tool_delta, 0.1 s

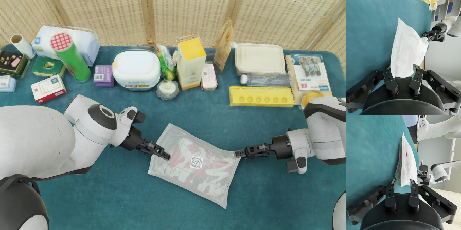R 234 821 164, -91 39 -11, -39 -92 -4, 41. L -29 827 161, 75 57 -32, 53 -82 -22, 60. Camera 866, 1 94 35, 100 -1 0

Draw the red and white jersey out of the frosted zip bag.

R500499502500500500460 L499505506500500500496
